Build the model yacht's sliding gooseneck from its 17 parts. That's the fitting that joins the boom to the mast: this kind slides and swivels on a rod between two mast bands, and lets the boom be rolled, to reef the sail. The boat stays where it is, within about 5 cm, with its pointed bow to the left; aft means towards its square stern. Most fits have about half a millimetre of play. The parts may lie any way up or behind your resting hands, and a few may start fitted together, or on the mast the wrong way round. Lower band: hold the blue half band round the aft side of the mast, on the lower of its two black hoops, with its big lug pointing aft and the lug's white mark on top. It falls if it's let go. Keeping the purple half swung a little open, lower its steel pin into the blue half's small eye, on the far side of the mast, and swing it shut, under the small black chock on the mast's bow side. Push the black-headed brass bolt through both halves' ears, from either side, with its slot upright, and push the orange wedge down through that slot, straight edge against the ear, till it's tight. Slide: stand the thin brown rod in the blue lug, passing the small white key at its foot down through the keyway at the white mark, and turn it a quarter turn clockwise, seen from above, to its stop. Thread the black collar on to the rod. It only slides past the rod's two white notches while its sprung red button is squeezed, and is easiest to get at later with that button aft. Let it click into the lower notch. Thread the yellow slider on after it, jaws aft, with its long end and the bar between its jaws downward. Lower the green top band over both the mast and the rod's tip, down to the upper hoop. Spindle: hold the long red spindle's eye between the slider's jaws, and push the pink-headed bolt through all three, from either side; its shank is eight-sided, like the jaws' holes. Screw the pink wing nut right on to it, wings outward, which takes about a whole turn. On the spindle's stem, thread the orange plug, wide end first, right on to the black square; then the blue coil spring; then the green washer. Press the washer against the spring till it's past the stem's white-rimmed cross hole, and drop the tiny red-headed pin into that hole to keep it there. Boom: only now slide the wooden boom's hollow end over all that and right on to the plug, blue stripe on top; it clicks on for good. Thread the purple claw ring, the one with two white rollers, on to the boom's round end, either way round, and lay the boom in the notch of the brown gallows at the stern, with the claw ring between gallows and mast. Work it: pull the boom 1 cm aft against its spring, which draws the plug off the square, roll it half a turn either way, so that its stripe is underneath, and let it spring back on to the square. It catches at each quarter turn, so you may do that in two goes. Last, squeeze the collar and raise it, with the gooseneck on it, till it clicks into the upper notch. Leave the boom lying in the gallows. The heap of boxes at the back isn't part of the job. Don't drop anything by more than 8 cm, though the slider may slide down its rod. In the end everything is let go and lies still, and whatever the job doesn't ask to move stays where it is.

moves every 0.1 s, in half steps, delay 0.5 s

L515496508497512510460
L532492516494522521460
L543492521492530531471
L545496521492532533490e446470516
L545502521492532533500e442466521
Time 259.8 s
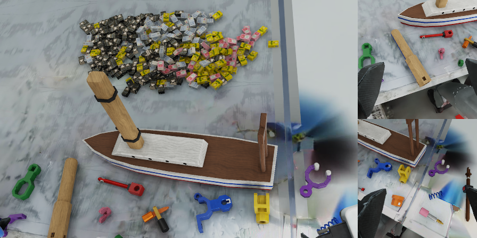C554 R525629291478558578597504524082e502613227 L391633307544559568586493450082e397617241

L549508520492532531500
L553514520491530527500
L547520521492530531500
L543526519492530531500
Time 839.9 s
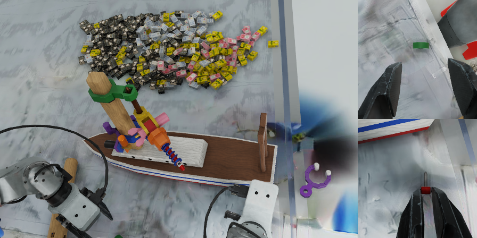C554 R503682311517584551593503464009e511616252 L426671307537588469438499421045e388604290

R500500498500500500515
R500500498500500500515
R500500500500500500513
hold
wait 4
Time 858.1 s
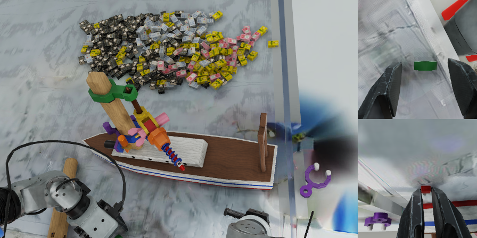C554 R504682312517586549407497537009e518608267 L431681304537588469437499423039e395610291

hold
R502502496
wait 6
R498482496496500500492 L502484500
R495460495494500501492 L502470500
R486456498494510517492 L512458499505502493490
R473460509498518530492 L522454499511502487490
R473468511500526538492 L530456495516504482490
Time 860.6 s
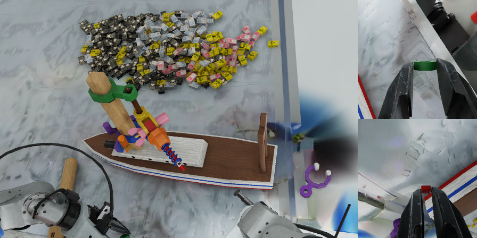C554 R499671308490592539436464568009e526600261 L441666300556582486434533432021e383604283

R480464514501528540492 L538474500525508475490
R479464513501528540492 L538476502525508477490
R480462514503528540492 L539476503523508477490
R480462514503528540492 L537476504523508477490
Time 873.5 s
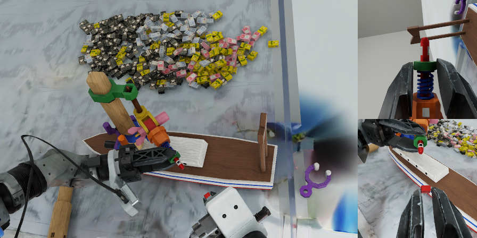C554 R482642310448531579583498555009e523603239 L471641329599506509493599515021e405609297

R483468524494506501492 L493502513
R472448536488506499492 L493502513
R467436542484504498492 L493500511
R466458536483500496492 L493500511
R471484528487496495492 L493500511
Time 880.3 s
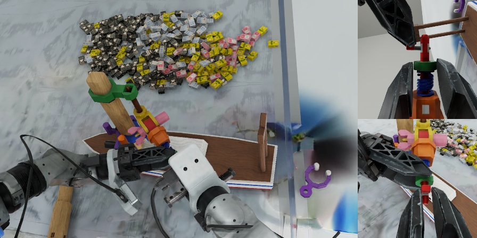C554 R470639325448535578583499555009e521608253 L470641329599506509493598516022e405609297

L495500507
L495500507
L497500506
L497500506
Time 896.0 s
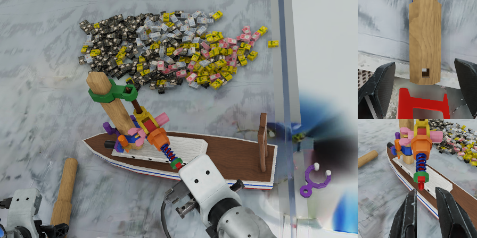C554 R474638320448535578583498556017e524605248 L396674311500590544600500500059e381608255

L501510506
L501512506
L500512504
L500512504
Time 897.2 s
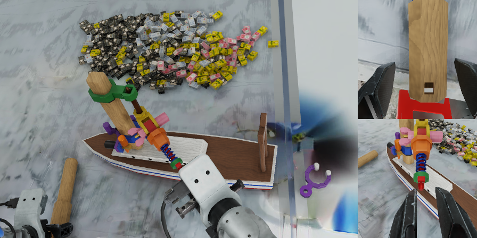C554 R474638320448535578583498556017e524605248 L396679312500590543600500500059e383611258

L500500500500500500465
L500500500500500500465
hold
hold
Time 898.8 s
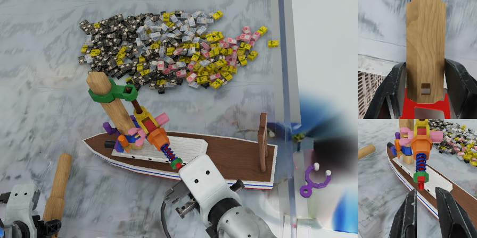C554 R474638320448535578583498556017e524605248 L396671312499590543600501499036e380608256

L500496504
L500496504
L500496504
L500496504
L500496502
L500496502
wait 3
R508500503498498496500 L502486504511512505490
R517500506493492495500 L507474505521524510490
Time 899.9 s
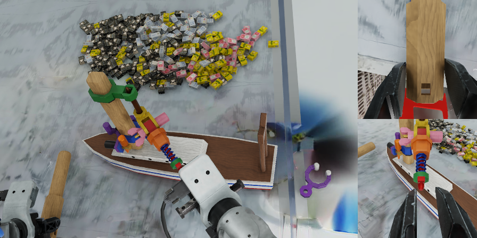C554 R474638320448535578583498556017e524604248 L397669312500590543600500499036e379607256

R523500511491488493500 L509466511530532513490
R524498513491488495500 L516466512532534512490
R528504513491488493500 L519470510534534512490
R530504513489488493500 L521474508534534512490
R532502514489488493500 L525478505534534512490
R532502516489488493500 L527480505534534512490
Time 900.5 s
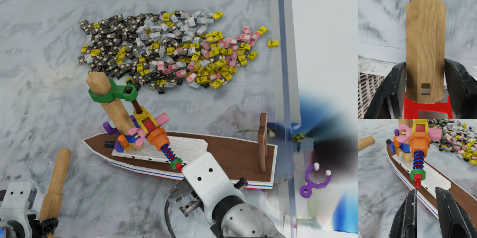C554 R476637320447537576581498558017e525603249 L397667312501587549600504492036e378605254

R532502516491488493500 L530484500534536512490
R534502516491488493500 L530490496534536512490
R534502516491488493500 L531496490532534512490
R534500516491490491500 L535498488532534512490
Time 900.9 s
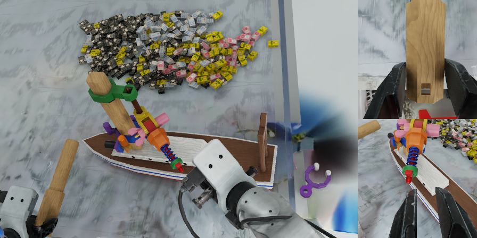C554 R479638322442543569576498565017e528599252 L399662313505578563596514475036e377601250

R536500516491490491500 L538500483530534513490
R536500516491490491500 L538504481530536513490
R528500513493494495500 L542506481530536513490
R519500510 L544508479530536513490
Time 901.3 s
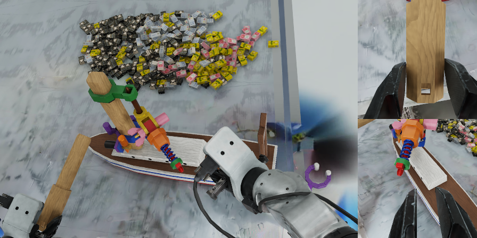C554 R484638323437549561569499572017e529596256 L403659314514564575588527461036e377601248

R513498507 L548508476527536511490
R509496509 L549512474527536511490
R509496509 L551512474527536511490
R509496509 L553514472527536511490
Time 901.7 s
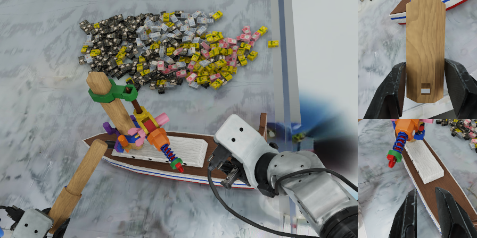C554 R488638325435554553563500578017e530594259 L408659313524551582577542451036e379603246

R507496509 L553514470525536511490
R507494509 L555516471525534511490
R507494509 L557516471526534513490
R507494509 L559516471526536513490
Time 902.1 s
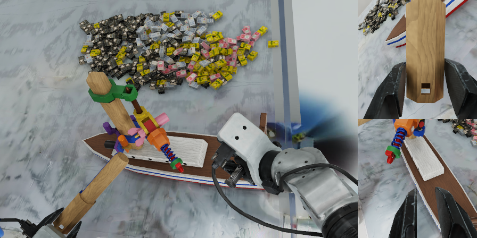C554 R489639325435556551562501578017e530594260 L415659312537537585563557447036e381606248

R507494509 L561514471526536513490
R507494509 L563514470525536511490
R507496507 L563512470525536511490
R507496505 L563512470526536513490
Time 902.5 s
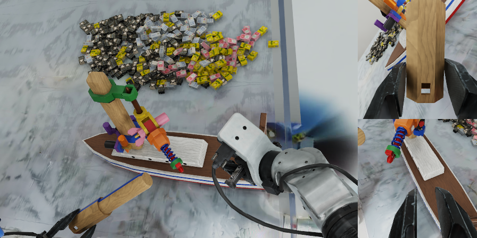C554 R489639325435556551562501578017e530594260 L423660311551525582548571449036e384611252

R505498505 L563510472526534513490
R502498504 L566508476526534513490
R502498504 L568504478526534513490
L568502480526534513490
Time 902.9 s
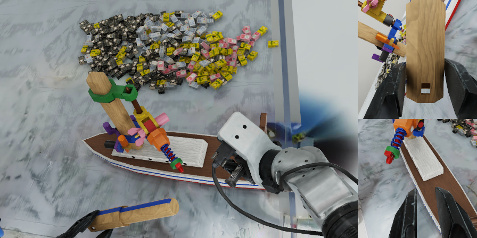C554 R489638325435556551563501578017e530594260 L432660310565514575533583456036e387615256

L570498482526534513490
L573494483528536513490
L573492487528536513490
L577486489527536511490
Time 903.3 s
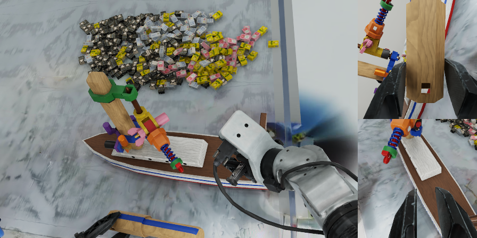C554 R490638326435556552563501578017e530594260 L443660308578508562518592466036e391618261

L579480491528534513490
L580476493530534513490
L578470497529532511490
L570472498525530507490
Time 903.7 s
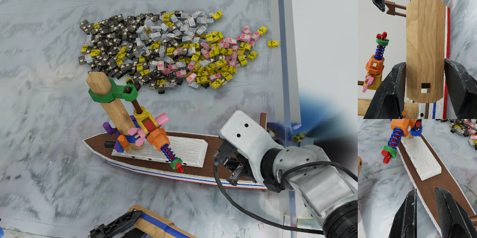C554 R490638326435556552563501578017e530594260 L454659308588505548505598481036e394619266

L558476497519524506490
L548480494513520505490
L541482493511516505490
L536482494508514503490
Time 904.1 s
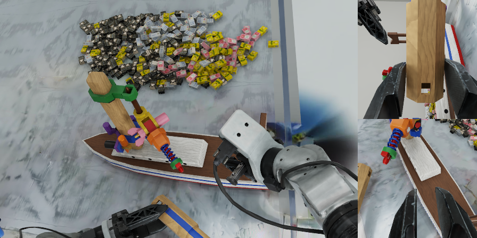C554 R490638326435556552563500578017e530594260 L466655309595505531495600499036e397620273

L532482496508512501490
L528484495506510499490
L523486493506510499490
L521488493504508500490
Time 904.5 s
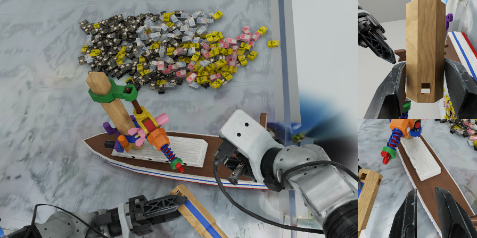C554 R490638326435556552563500577017e530594260 L474651310598507520490599512036e400619279

L521488493504508498490
L522488495504508498490
L520488496504508498490
L516492496502506500490
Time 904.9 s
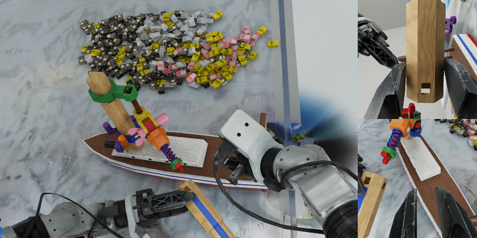C554 R490638326435556552563500577017e530594260 L478649311598509515488598517036e402619281

L513494494
L511496493
L511492493
L511492493
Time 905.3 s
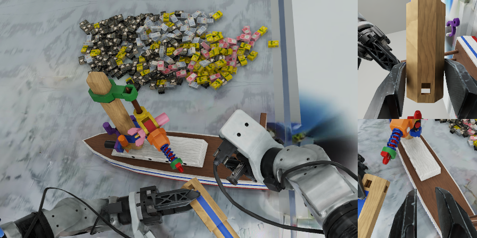C554 R490638326435556552563500577017e530594260 L480648311599509512489597519036e403619283

L511492493
L509492493
L509492493
L511492493
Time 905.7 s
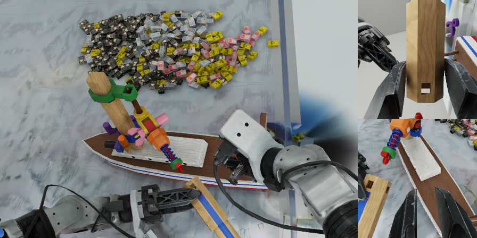C554 R490638326435556552563500577017e530594260 L480648311599510512488597520036e403619283

L511494495
L509494495
L509494495
L509494495
L509494495
L509494495
L509494495
L509494495
L509494495
L507496495
L504498498
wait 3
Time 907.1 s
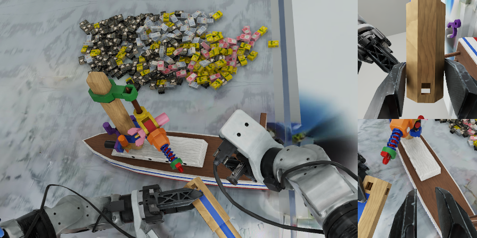C554 R490638326435556552563500577017e530594260 L481648311599509511489597520036e403619283

L493494509
L486490516498500496490
L486490514
L486492516
L488494518
L490494515
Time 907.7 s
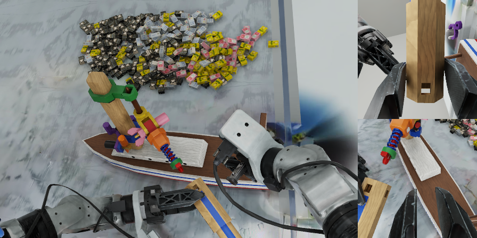C554 R490638326435556552563501577017e530594260 L481647310599509510489597520036e403619284

L492496515
L490496515
L490496517
L490496515
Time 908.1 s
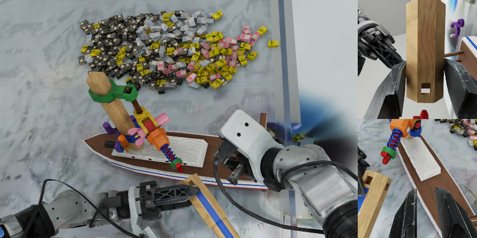C554 R490638326435556552563501577017e530594260 L480646312599507509491598520036e403618285

L490496515
L490496515
L491498513
L493498511
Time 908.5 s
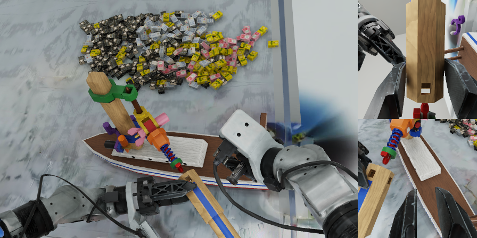C554 R490638326435556552563501577017e530594260 L479646314599507509491598519036e403617286

L495498509
L497496506
L497498506
L497498506
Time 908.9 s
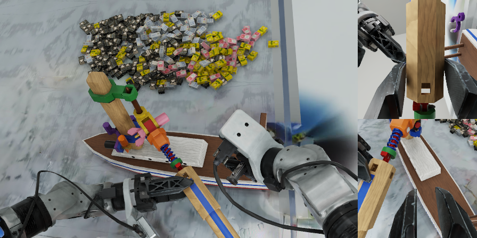C554 R490638326435556552563501577017e530594260 L477645315599507509491598519036e402616287

L497498506
L497498506
L497498506
L498498504
L498498504
L498496504
L498496504
L498496504
L498498504
L498498502
L500498502
hold
L498496504
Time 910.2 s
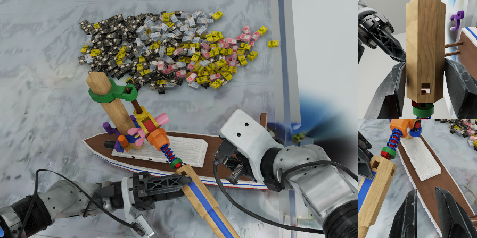C554 R490638326435556552563501577017e530594260 L477645316599507510491598519036e402616287

L499496506
L497496508
L495496511
L493498513
L491498513
L491498513
L491498511
L491498513
L491498513
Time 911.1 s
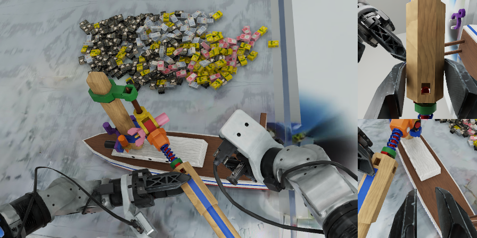C554 R490638326435556552563501577017e530594260 L476645317599507509491598519036e402616288

L491496513
L491496513
L491496513
L491498513
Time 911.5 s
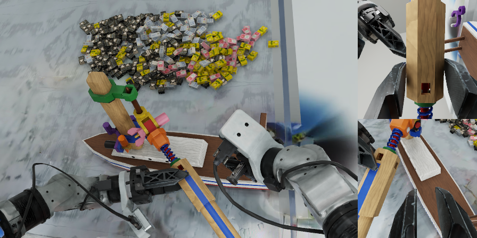C554 R490638326435556552563501577017e530594260 L475644319599507509491598519036e402615289

L491498513
L492498515
L490498515
L489498513
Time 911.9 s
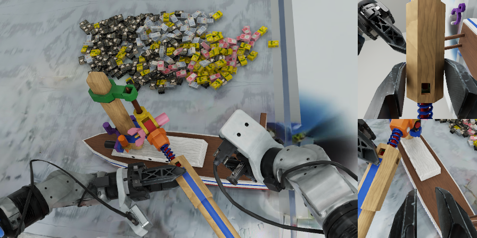C554 R490638326435556552563501577017e530594260 L475644320599507509491598519036e402614290

L491498511
L491498513
L491498513
L491498513
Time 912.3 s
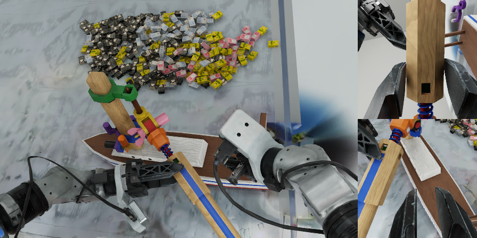C554 R490638326435556552563501577017e530594260 L474643322599507509491598519036e403614291

L491500511
L489500513
L489500513
L491500511
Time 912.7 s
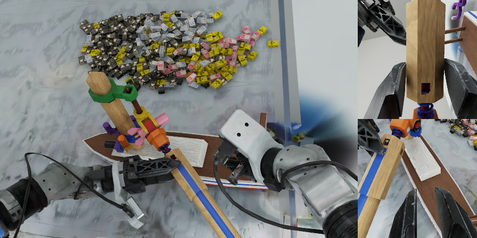C554 R490638326435556552563501577017e530594260 L473643324599507510491598519036e403613292

L491502509
L491502509
L489502511
L491502511
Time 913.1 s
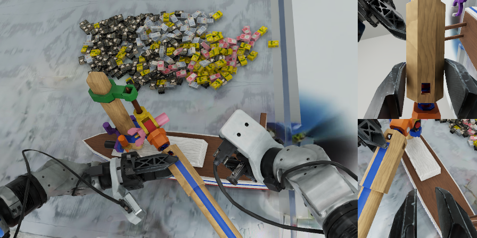C554 R490638326435556552563501577017e530594260 L471642326599506510492598519036e403612293

L491502511
L491502511
L491500511
L491500511
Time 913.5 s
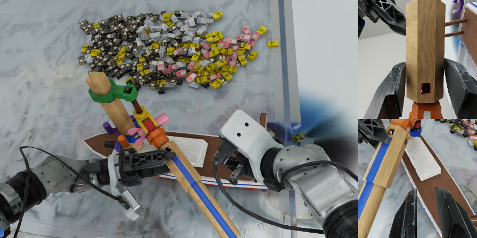C554 R490638326435556552563501577017e530594260 L471642327599506510492598519036e404611294

L493498511
L491498513
L490498515
L490500517
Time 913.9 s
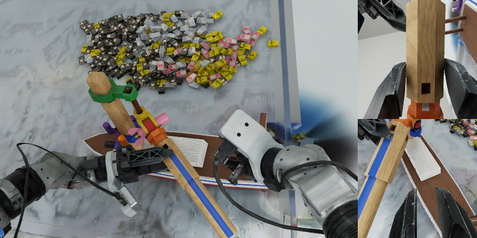C554 R490638326435556552563501577017e530594260 L469642329599507510492598519036e404611295

L488500520
L486500522503496506490
L483498524505496505490
L484500522504496504490
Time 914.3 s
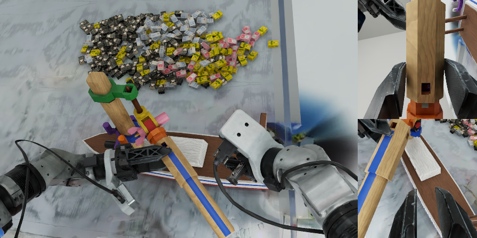C554 R490638326435556552563501577017e530594260 L469641329599506509492598518036e405610296

L483498524504496504490
L483498526504494504490
L483500524502496504490
L486500518
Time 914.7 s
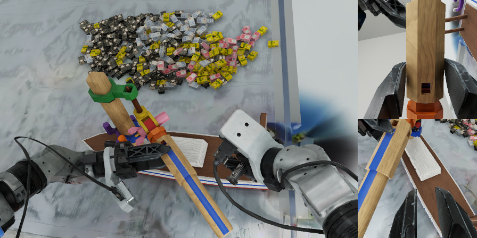C554 R490638326435556552563501577017e530594260 L468641330599506508492598517036e406609297

L488500518504496504490
L488500518504496504490
L490498517504496504490
L488500518504494504490
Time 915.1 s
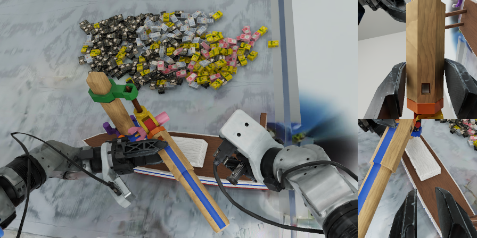C554 R490638326435556552563501577017e530594260 L467641332599507508492598518036e407608299

L490498515506494503490
L488500518506494503490
L488500520504494504490
L488500518504494504490
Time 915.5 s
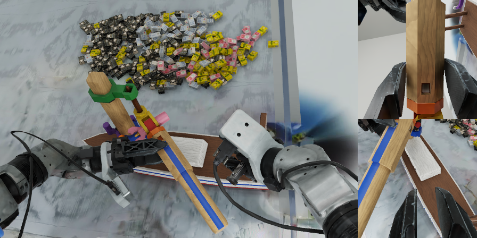C554 R490638326435556552563501577017e530594260 L467640332600506507493598517036e408608299

L490498517504494504490
L490498517504494504490
L488500520504494504490
L488500518504494504490
